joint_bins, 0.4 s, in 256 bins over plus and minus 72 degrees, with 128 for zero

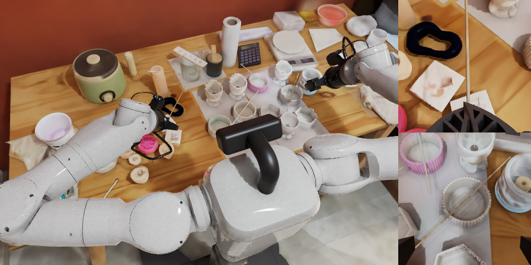R joints -48 38 39 -121 109 41 4, 337 -446 182, 56 4 -83, 6 -100 -1, 84. L joints 157 17 -158 -134 -117 44 28, 385 112 148, 46 -40 -80, -65 -76 1, 2. Camera -187 190 931, 52 -18 -83, -33 -94 0

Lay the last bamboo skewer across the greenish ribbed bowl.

126 132 126 134 110 121 154 241 123 177 127 125 88 88 166 0
